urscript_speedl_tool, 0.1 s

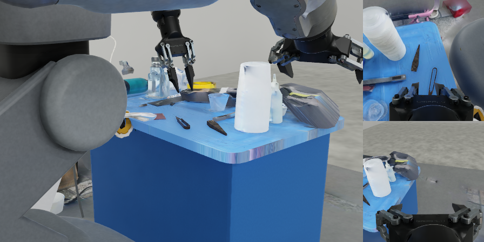R 231 130 699, 40 58 71, 87 0 -49, 103. L 7 210 1028, 24 90 -36, -88 5 -47, 35. Camera 295, 0 27 96, 100 0 0

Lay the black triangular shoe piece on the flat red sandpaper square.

speedl(in_tool([0.000, 0.000, 0.000, 0.00, 0.00, 0.00]), a=5) # right
rq_move(0) # right
speedl(in_tool([0.064, -0.067, 0.076, -0.33, -0.08, 0.48]), a=5) # left
rq_move(169) # left
